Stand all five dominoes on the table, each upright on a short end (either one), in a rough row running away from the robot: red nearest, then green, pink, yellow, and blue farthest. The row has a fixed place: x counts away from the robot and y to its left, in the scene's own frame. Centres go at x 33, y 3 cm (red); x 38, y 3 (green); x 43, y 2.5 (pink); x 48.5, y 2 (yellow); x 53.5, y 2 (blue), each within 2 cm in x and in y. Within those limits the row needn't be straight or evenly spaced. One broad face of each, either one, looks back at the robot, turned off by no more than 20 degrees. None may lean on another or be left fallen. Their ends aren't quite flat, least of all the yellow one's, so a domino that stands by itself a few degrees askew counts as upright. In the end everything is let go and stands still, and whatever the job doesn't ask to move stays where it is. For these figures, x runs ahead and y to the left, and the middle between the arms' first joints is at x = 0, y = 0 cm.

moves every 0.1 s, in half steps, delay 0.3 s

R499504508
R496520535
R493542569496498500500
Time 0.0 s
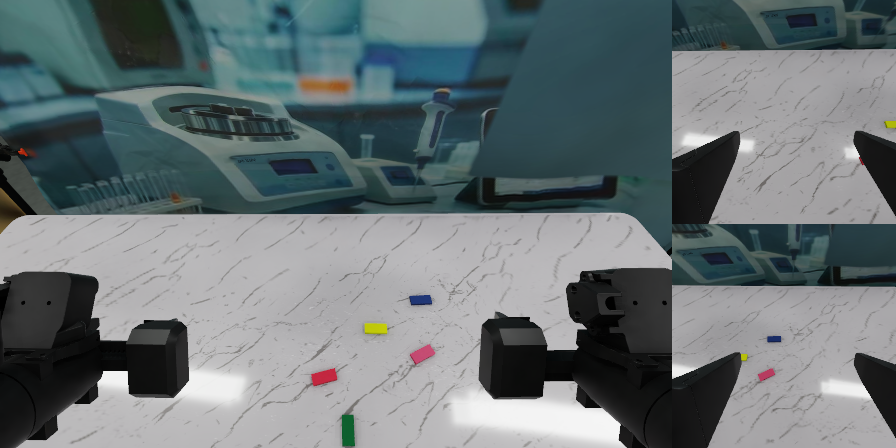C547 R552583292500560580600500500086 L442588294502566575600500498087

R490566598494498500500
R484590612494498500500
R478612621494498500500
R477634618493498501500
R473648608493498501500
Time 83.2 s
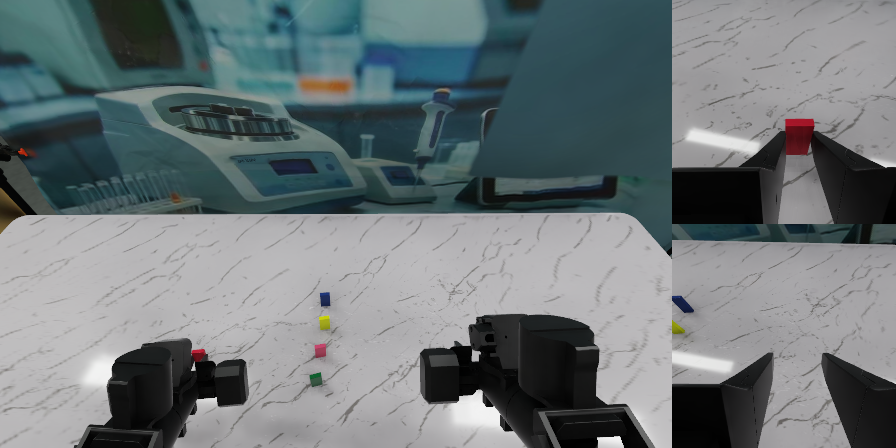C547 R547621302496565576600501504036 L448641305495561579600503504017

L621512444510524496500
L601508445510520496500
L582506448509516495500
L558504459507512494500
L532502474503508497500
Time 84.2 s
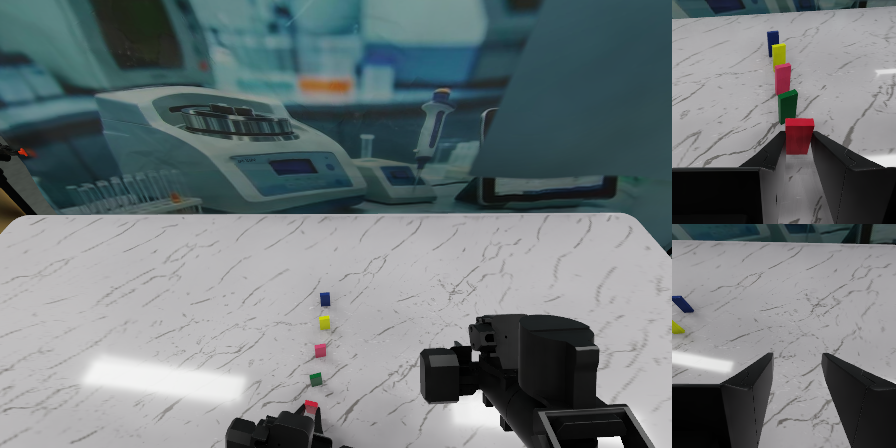C547 R547621302496565576600501504036 L488645287519549585598500478017

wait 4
L498508499
L498518499
L500518500
L500514500
L500510500
L498508499
L498506499
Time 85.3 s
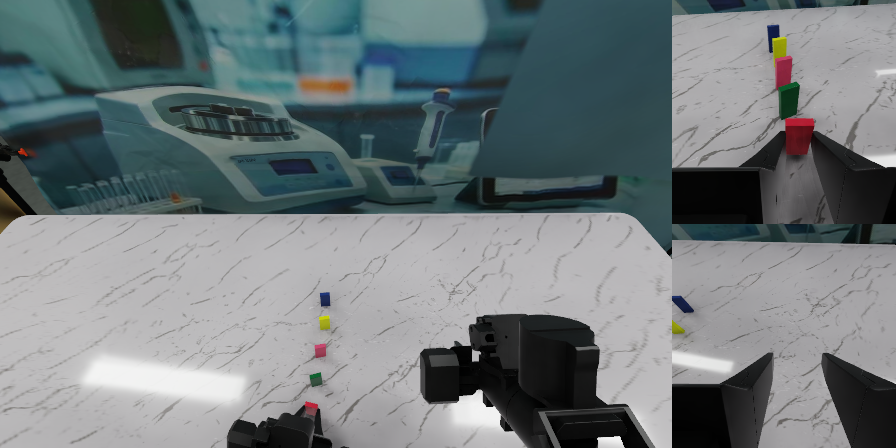C547 R547621302496565576600501504036 L488648287519548585598500478017

L500506500
L500504500499500502514
hold
L501502498500500500496
L498500499500500500486
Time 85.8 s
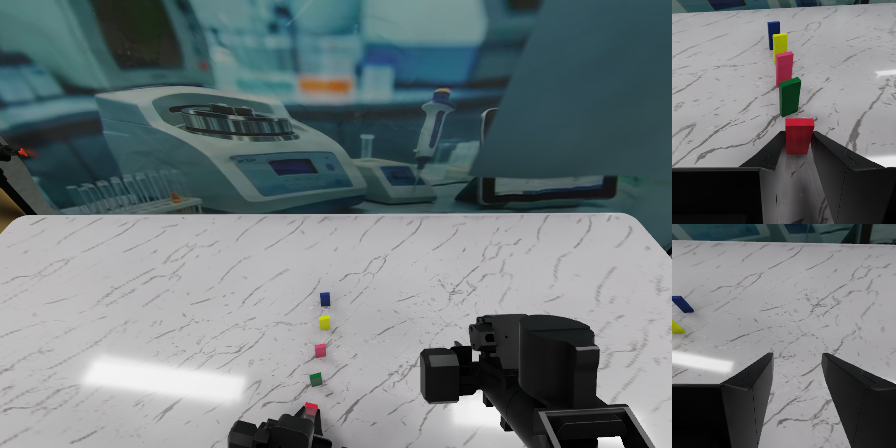C547 R547621302496565576600501504036 L488649288519548586598500478023

L501500498500500500506
L500500500500500500506
L501500498500500500511
L498500499500500500508
L500494500500500500508
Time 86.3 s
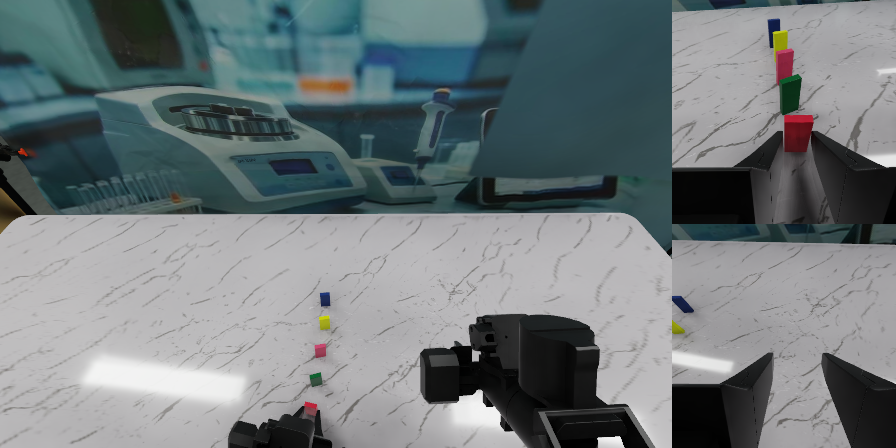C547 R547621302496565576600501504036 L488649287519549585598500478025

L500488500
L500478500
L501472503
L501478503
L500476500
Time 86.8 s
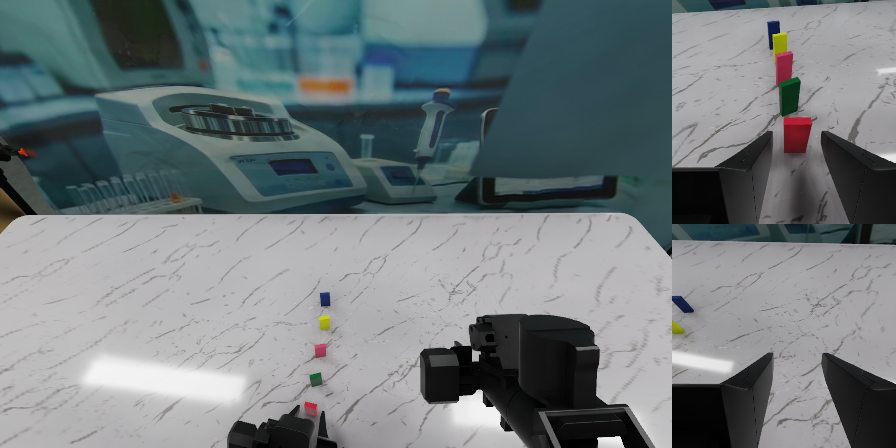C547 R547621302496565576600501504036 L488647287519549585598500478037

L501472498
L500476500
L499488502
L500496500
hold
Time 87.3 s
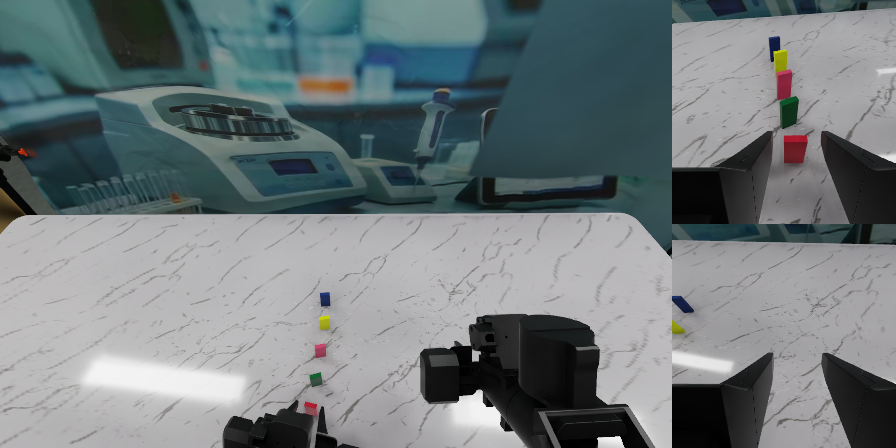C547 R547621302496565576600501504036 L488641287519549585598501478037

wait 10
L490500504
L465498511494498504500
L432494517489494506500
L402492518484490508500
L383488510484490506500
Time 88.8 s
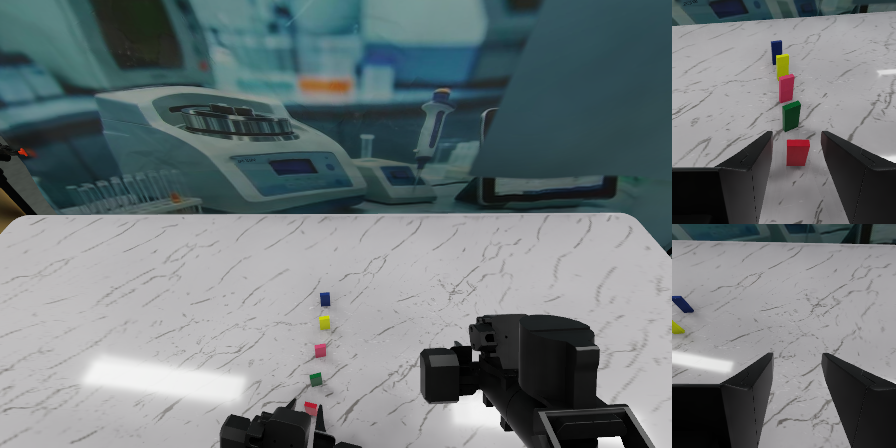C547 R547621302496565576600501504036 L485640288518549585598501479037

L378488497483490504500
L384490482482490501500
L402490475485490500500
L426490474490492498500
L458494482494496498500
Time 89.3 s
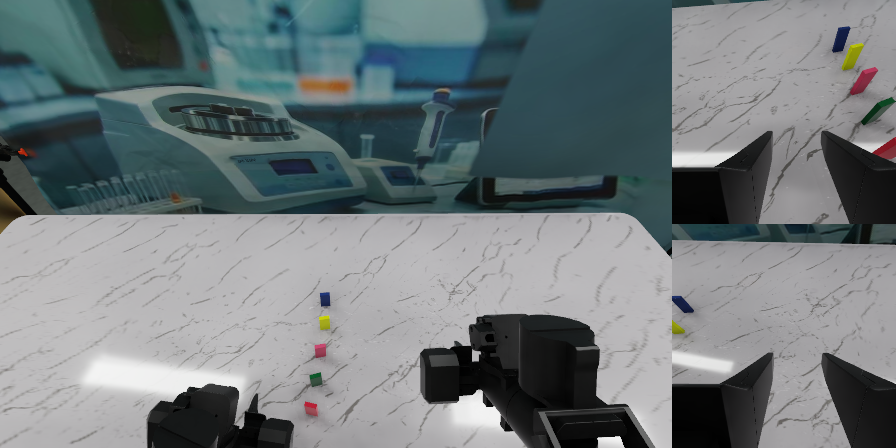C547 R547621302496565576600501504036 L457638289508563578599502488037

L483498493
hold
hold
hold
hold
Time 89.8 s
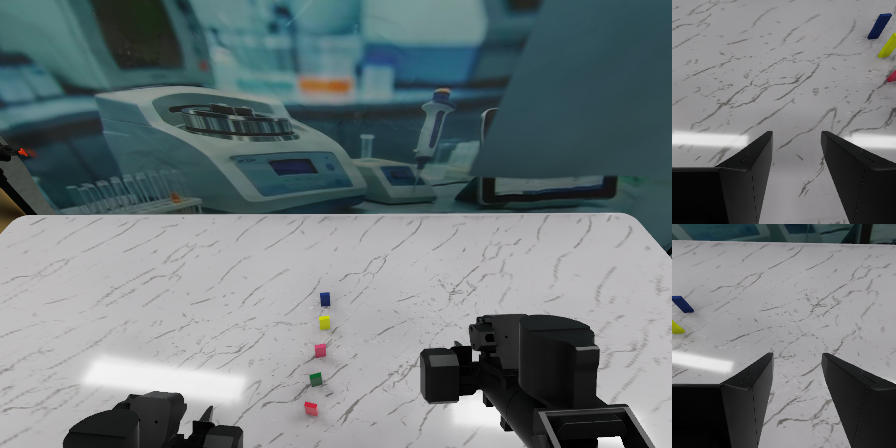C547 R547621302496565576600501504036 L447637285506566575600500492037

hold
hold
hold
hold
hold
